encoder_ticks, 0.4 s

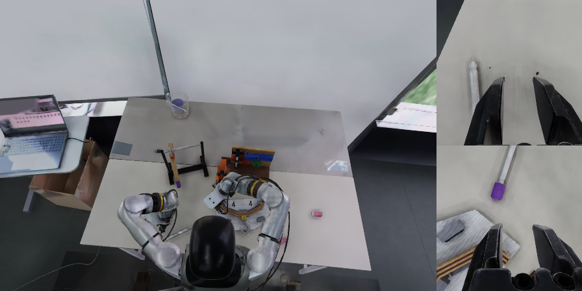R joints -102 -41 107 6 41 -10 52, 247 14 99, -20 39 -90, 68 71 16, 25. L joints -99 65 -116 -25 88 -73 -2, 163 233 45, -16 30 -94, 89 45 -1, 23. Camera -90 -17 1136, 51 2 -86, 4 -100 0
887,1582,3267,2120,2515,1931,2636,25,919,2787,732,1760,3053,1216,2024,23

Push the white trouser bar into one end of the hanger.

958,1655,3239,2096,2611,1994,2542,24,923,2785,728,1763,3047,1214,2016,24
